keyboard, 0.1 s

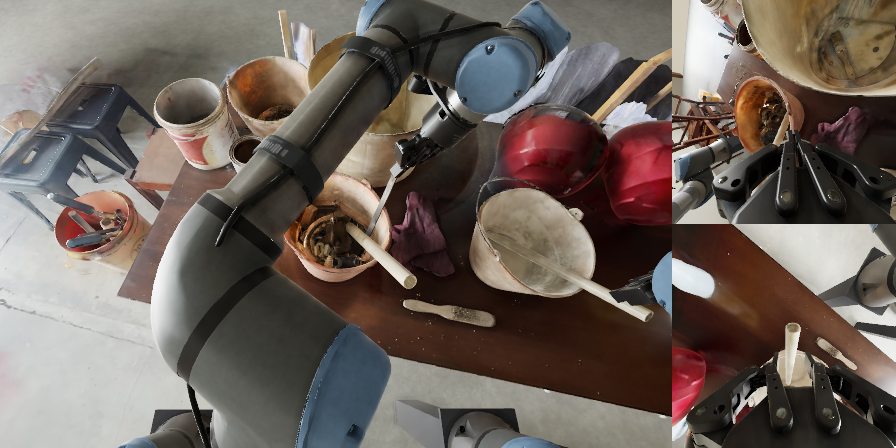R 515 539 131, 0 100 0, -90 0 -43, 42. L 128 523 371, -46 89 -9, 79 45 42, 4. Camera 790, 0 90 43, 100 0 0

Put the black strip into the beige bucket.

L> d1 r5 w3 x3
